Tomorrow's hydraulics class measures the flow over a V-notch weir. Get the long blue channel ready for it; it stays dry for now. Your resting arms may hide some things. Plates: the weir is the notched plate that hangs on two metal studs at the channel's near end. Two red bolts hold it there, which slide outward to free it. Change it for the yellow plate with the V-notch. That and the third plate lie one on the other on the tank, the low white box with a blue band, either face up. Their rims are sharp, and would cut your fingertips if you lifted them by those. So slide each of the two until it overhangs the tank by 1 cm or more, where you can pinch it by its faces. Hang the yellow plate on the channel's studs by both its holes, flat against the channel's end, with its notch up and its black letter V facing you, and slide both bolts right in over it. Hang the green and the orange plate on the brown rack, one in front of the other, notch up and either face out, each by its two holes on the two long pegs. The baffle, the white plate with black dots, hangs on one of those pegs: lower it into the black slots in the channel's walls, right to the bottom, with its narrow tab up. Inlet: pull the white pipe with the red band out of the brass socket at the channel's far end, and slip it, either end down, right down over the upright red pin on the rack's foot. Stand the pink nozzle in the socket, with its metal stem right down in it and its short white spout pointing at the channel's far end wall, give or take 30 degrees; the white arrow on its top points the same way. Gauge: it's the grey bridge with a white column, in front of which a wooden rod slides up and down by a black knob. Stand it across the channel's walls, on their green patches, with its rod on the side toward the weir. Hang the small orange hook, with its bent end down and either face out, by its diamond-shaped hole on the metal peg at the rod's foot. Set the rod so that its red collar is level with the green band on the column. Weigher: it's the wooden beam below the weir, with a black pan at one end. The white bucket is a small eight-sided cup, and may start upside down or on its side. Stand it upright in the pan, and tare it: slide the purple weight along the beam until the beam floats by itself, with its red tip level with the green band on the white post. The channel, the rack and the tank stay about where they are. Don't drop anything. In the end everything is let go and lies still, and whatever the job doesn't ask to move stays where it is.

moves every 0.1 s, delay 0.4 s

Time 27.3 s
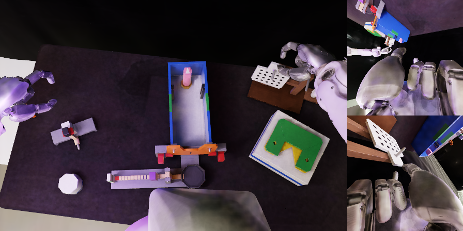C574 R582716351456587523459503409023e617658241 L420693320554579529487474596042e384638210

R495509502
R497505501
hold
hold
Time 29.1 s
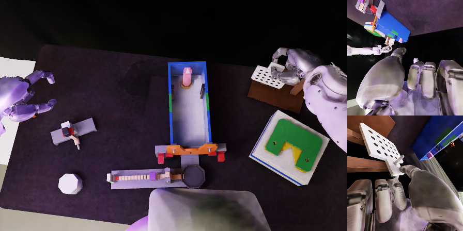C574 R577721350457587522459503409006e616659241 L420693320554579529487474596042e384638210

R496498485
R493498481
R491498477
R474485482501497500497
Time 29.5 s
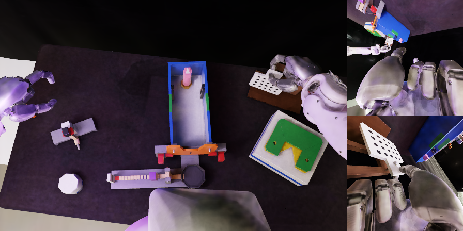C574 R575721344457587522459503409006e620659237 L420693320554579529487474596042e384638210

R456474488502493500497
R446468493503491501497
R445467496502491500497
R443467497502491500497
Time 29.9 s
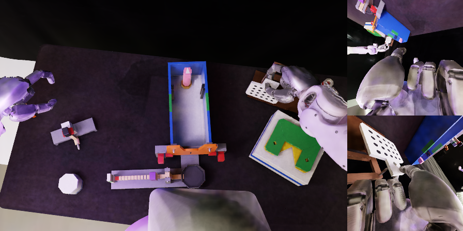C574 R568718336456587522461503408006e622657234 L420693320554579529487474596042e384638210

R442468497503490500497
R439479501502489500497
R436487505501488500497
R435498508500487500497
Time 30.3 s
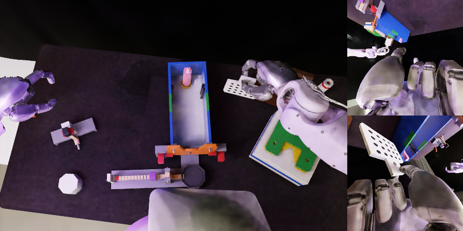C574 R545704335453586519473507404006e618653240 L420693320554579529487474596042e384638210

R436506511500486499497
R463514505499492499497
R489518500
R501512501
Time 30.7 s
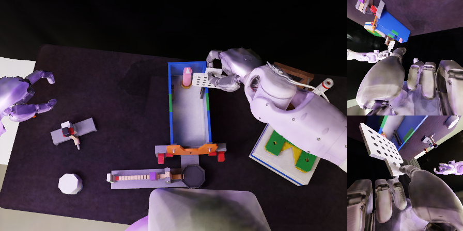C574 R519698338451586513490509401006e607651251 L420693320554579529487474596042e384638210

R499503500
hold
hold
hold
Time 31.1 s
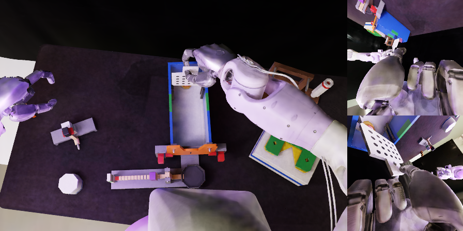C574 R510704340451587509497508400006e598653257 L420693320554579529487474596042e384638210

hold
R500501499
R500503499499499500497
R501502500
R500502499499499500497
R500503499499498500497
R500503499
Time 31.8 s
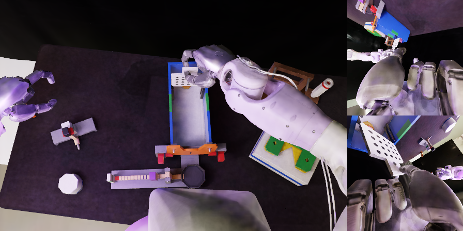C574 R509704340451587508497508400006e597653257 L420693320554579529487474596042e384638210

R500503499
R500503499
R500503499
R500504500
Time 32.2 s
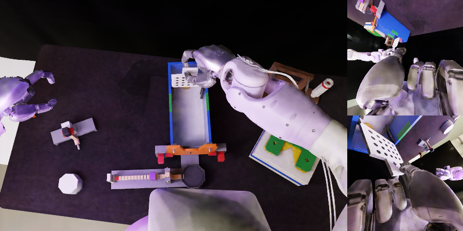C574 R510705339451587506499507400006e597654258 L420693320554579529487474596042e384638210

R500504500
R500503500
R501503500
R501503500
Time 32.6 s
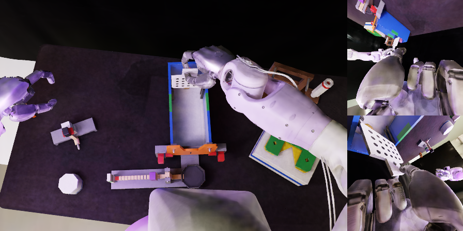C574 R510706339451587506499507400006e597654258 L420693320554579529487474596042e384638210

R500502500
hold
hold
hold
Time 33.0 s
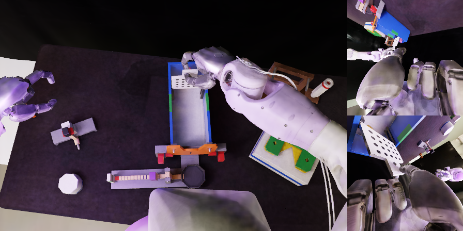C574 R510707339451587506499507400006e597655258 L420693320554579529487474596042e384638210

hold
R500509500
R500518500
R500521500
R500520500
R500520499
R500520499
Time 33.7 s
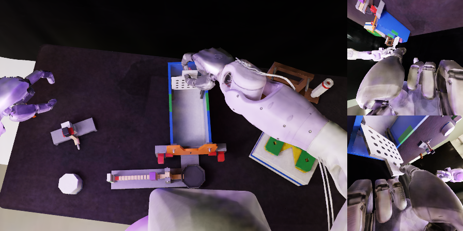C574 R510711339451587506499507400006e596657258 L420693320554579529487474596042e384638210

R500520500
R500521500
R499515499
R499509499
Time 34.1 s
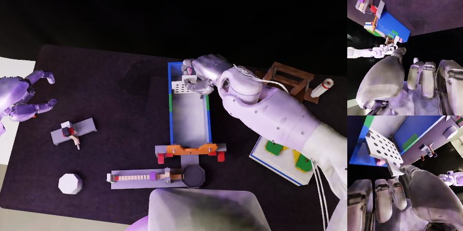C574 R510720339451587506499507400006e595661258 L420693320554579529487474596042e384638210

R500505500
R500505500
R500503500
hold
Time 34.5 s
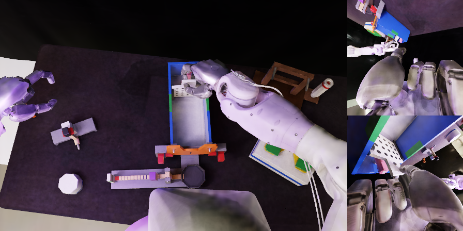C574 R510726339451587506499507400006e594664259 L420693320554579529487474596042e384638210

hold
hold
R500500500499500500520
R500500500499500500520
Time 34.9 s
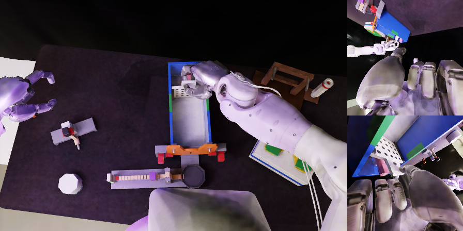C574 R510727339451587506499507400006e593664259 L420693320554579529487474596042e384638210

R499500499500500500515
hold
hold
hold
hold
